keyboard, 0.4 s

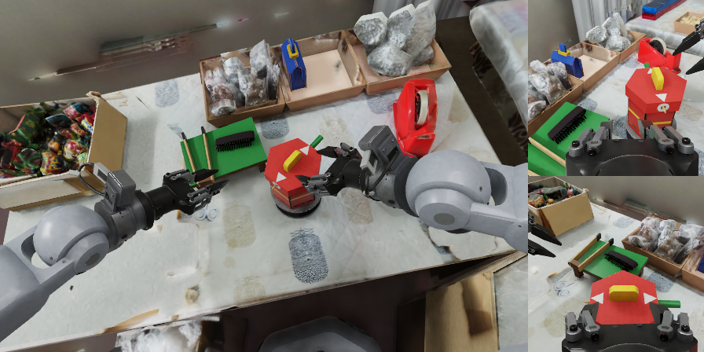R 6 604 310, -57 64 51, 66 0 75, 70. L -180 608 296, 59 58 57, 70 0 -72, 35. Camera 851, -13 89 43, 99 14 0

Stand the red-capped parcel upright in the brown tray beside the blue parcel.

R> a25 f25 w23
